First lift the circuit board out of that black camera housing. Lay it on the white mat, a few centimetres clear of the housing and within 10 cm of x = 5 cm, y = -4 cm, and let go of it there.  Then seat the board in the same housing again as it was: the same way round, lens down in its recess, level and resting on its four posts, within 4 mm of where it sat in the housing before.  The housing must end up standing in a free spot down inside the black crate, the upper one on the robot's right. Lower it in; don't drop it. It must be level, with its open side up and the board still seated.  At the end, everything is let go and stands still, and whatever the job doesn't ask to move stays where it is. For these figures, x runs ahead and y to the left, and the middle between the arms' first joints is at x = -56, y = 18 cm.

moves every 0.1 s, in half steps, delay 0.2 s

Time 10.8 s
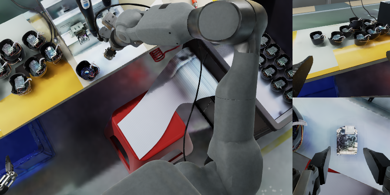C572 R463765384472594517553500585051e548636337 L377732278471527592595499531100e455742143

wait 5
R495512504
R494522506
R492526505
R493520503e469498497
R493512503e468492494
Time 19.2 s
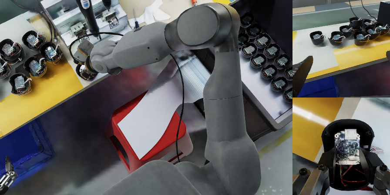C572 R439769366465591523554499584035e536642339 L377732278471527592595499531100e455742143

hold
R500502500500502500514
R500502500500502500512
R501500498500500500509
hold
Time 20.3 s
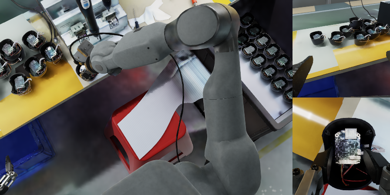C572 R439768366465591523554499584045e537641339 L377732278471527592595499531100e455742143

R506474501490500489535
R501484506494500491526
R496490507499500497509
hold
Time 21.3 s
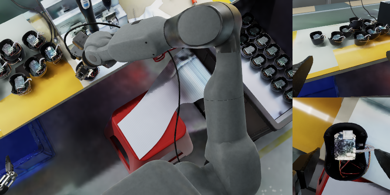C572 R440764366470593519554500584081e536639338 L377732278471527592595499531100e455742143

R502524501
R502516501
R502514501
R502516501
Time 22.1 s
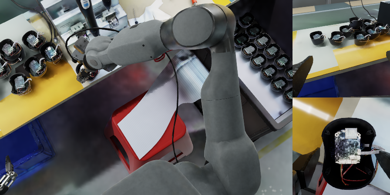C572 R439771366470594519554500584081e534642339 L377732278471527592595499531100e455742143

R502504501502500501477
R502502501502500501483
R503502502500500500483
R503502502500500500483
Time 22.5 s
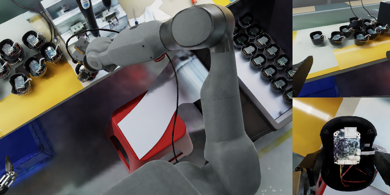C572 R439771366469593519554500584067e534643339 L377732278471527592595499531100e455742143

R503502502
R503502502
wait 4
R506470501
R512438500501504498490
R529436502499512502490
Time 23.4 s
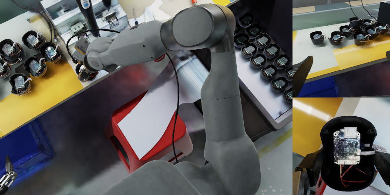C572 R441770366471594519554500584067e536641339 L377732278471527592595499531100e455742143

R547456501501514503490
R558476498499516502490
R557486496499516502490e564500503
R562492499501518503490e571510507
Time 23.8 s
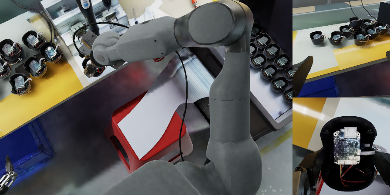C572 R452762367473594523563499577067e547637337 L377732278471527592595499531100e455742143

R563498494499518502490
R561496493499518502490
R564496500501518503490e571516500
R567496499499518502490e580526501
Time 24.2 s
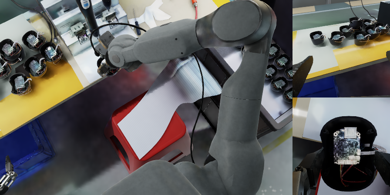C572 R467762368477594527574499568067e560639337 L377732278471527592595499531100e455742143

R561496496498518503490
R559494497501520503490
R562496499501520503490
R563498497499518502490e579538491
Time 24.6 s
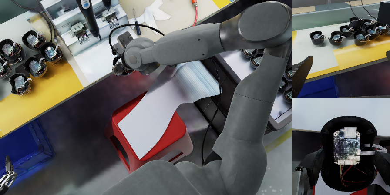C572 R482763369481594530583499556067e574643336 L377732278471527592595499531100e455742143

R566498501499518502490e585548489
R559498499501518503490
R561494501501518503490
R564496503501518503490
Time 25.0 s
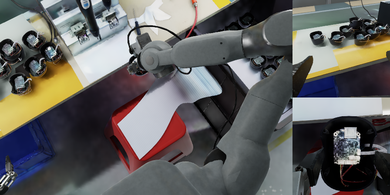C572 R497764369485594532590499544067e589649333 L377732278471527592595499531100e455742143

R563496504501520503490e575550471
R564496503501520503490e577560468
R560496502501516503490
R562496503501516503490
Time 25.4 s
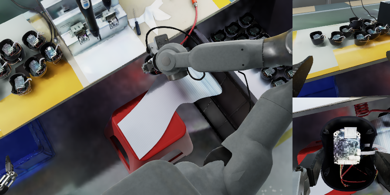C572 R512765370490594534595499531067e603658327 L377732278471527592595499531100e455742143

R563496504501516503490
R563496504501516503490
R562494506502514501490e562592442
R562494506501514503490e558604435
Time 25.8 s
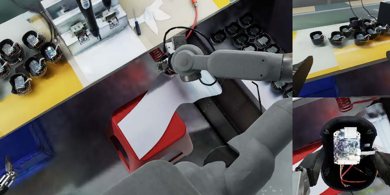C572 R525765370494594534598499521067e614670318 L377732278471527592595499531100e455742143

R561494508502514504490
R565496510502512504490
R564496507501510503490e531584428
R567494509502512501490e525570430
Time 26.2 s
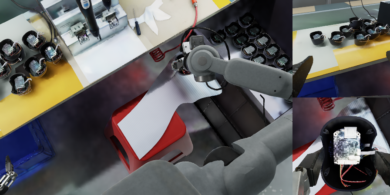C572 R539766371497594535599499512067e625687305 L377732278471527592595499531100e455742143

R564492512503512502490
R568494512503510502490
R571496511502510504490e519506439
R571496511501510503490e520484446
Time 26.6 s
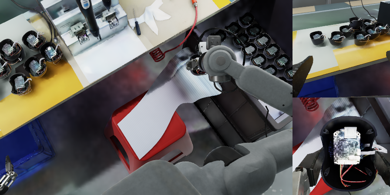C572 R553767371499594535600499505067e629699291 L377732278471527592595499531100e455742143

R576494510501508498490
R576496510503510499490
R572496510503510502490e517466454
R572496510502508501490e520436461
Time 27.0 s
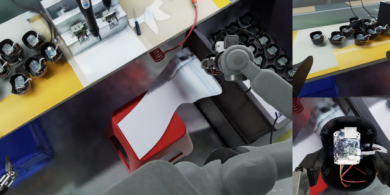C572 R568767372501594535600499499067e633698280 L377732278471527592595499531100e455742143

R579496509501510498490
R579498509501510498490
R577498508500510500490e509438470
R579498509500508500490e507436474
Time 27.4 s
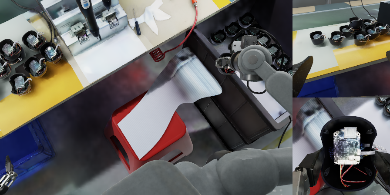C572 R582768373502594535600500493067e635690272 L377732278471527592595499531100e455742143

R581496511501510498490
R579496509501510498490
R575496509503508499490e500454481
R576496510503508499490
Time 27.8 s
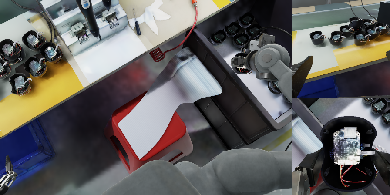C572 R597769374505594535599500487067e636681267 L377732278471527592595499531100e455742143

R577498508502510501490
R576498510502510501490e496454495
R578498511501510498490e494448501
R576504510501508498490
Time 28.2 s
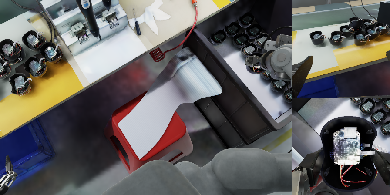C572 R612770374506594535598501482067e636674264 L377732278471527592595499531100e455742143

R574514511503508499490
R570520509500508500490e493460519
R560534509502506501490e489452536
R553546510
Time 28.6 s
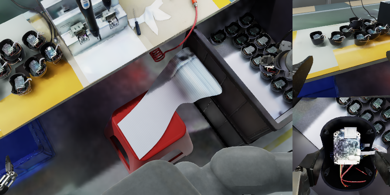C572 R627774376508593535597500476067e635667266 L377732278471527592595499531100e455742143

R549554505498504499490
R538556507e493488550
R527554510e490484553
R521552504
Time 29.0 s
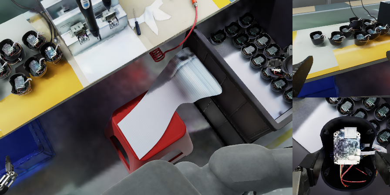C572 R635783377509593535597500474067e634663272 L377732278471527592595499531100e455742143

R517540506
R509522508
R506516509
R504516509e494494525
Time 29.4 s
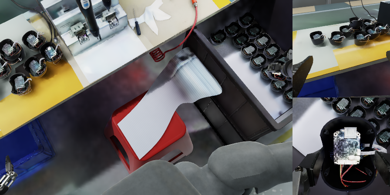C572 R639792376510594533596499474067e633662279 L377732278471527592595499531100e455742143

R504516509e493494526
R502512508
R500510512
R499512509
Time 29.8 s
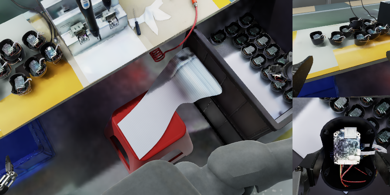C572 R641795376510594534597499474067e632662283 L377732278471527592595499531100e455742143

R501512510
R501510510
R496504510
R495500508
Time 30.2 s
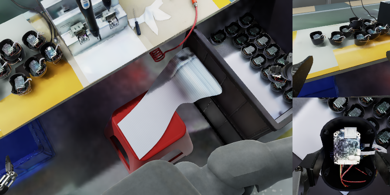C572 R642798376510594534597499474067e632663284 L377732278471527592595499531100e455742143

R494498510
R494496510
R494496510
R492496509
R494496510
R496498507
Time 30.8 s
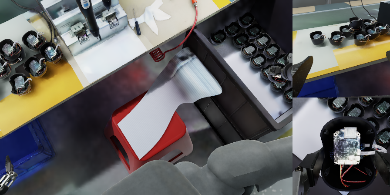C572 R642799377510594534597499474067e632664285 L377732278471527592595499531100e455742143

R498498503
hold
hold
R499530502
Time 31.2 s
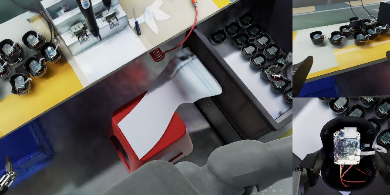C572 R642798377509594534597500474067e632664286 L377732278471527592595499531100e455742143

R501560503
R500556496
R509552496
R510564499
R506578494
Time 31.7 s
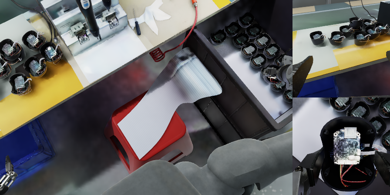C572 R641808379509593535596501474067e630669293 L377732278471527592595499531100e455742143

R511576493
R513574494
R513574494
R513576494
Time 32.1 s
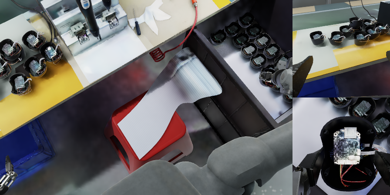C572 R641825379508593535596501474067e625677305 L377732278471527592595499531100e455742143

R516576493
R516574493
R516574493
R517574496
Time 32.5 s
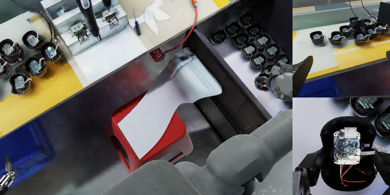C572 R641840380508593535596502473067e618688315 L377732278471527592595499531100e455742143

R517572496e471574517
R517542496e488546500
R515534495
R510536499
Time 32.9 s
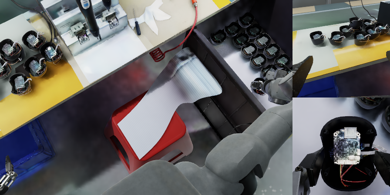C572 R642851379509593534597500474067e612699320 L377732278471527592595499531100e455742143

R502542497
R508532498
R510524499
R506520499e500526488
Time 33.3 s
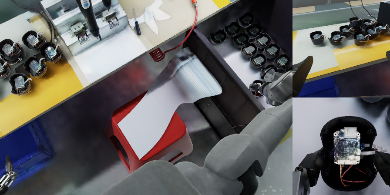C572 R643858380509593535597500474067e609706320 L377732278471527592595499531100e455742143

R504518498e502522485
R507516497
R505510496
R502508497
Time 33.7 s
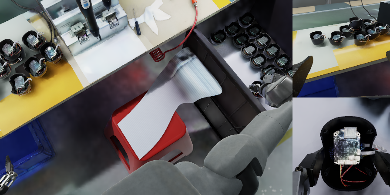C572 R643861380509593535597500474067e608711319 L377732278471527592595499531100e455742143

R503510499
R500512496
R502508497
R504504498
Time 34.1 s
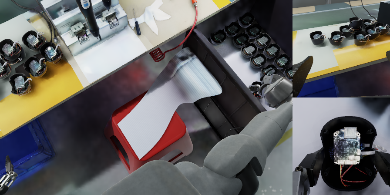C572 R643863380509593535597500474067e608713318 L377732278471527592595499531100e455742143

R502504497e506504490
R502504497e506504490
R500504496
R500504496
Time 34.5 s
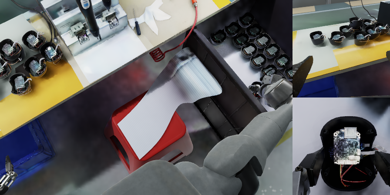C572 R643863380509593535597500474067e608714318 L377732278471527592595499531100e455742143

R500504496
R500502496
R500502496
R500502496
